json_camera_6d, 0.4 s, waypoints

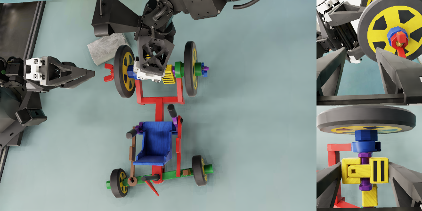R -26 -90 684, -24 38 89, 9 -91 41, 50. L -161 -74 695, 96 -1 -26, 26 2 96, 34. Camera 707, -27 -36 -89
{"right": {"position": [-0.026, -0.090, 0.684], "rotation": [-0.965, -0.184, -0.184, 0.094, -0.906, 0.412], "gripper": 0.050}, "left": {"position": [-0.161, -0.074, 0.695], "rotation": [0.005, 1.000, -0.023, 0.264, 0.021, 0.964], "gripper": 0.034}}

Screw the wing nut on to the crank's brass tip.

{"right": {"position": [-0.018, -0.084, 0.705], "rotation": [-0.968, -0.182, -0.173, 0.095, -0.904, 0.416], "gripper": 0.039}, "left": {"position": [-0.167, -0.072, 0.703], "rotation": [0.005, 0.999, -0.043, 0.235, 0.040, 0.971], "gripper": 0.034}}
